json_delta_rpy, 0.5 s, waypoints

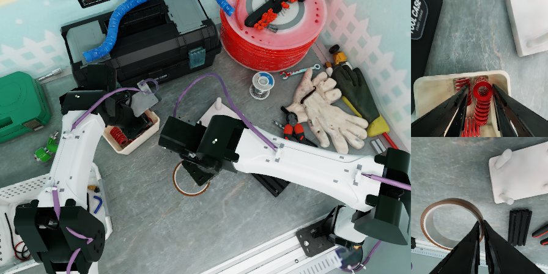R 272 -45 117, 10 6 -99, 28 -96 -3, 8. L 470 54 54, 7 -43 -90, -97 -26 5, 40. Camera 142 11 753, 29 -13 -95, -39 -92 0

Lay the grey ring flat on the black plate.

{"right": {"position": {"x": -10.4, "y": -11.8, "z": 3.1}, "rotation": {"roll": -1.0, "pitch": 1.5, "yaw": -0.7}, "grip": 0.00}, "left": {"position": {"x": 0.1, "y": 0.6, "z": -0.3}, "rotation": {"roll": 0.1, "pitch": -0.7, "yaw": 0.2}}}
